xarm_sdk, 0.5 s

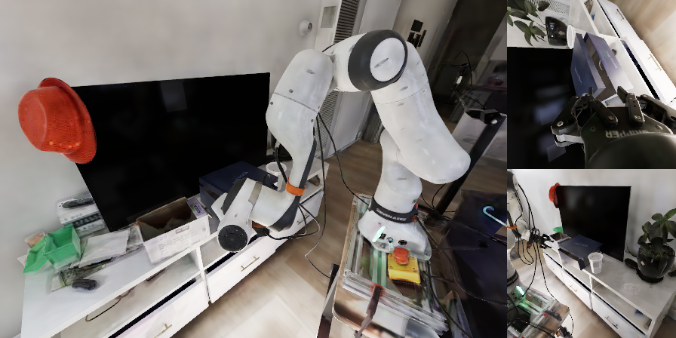R 480 184 191, 43 -75 -51, -27 43 -86, 60. Camera 147 682 742, 42 -74 -53, -86 -51 3
arm.set_servo_cartesian([480.0, 184.2, 190.6, -120.6, -1.0, -149.6])
arm.set_gripper_position(583)

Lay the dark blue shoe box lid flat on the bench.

arm.set_servo_cartesian([498.1, 181.9, 167.8, -109.7, 0.1, -146.0])
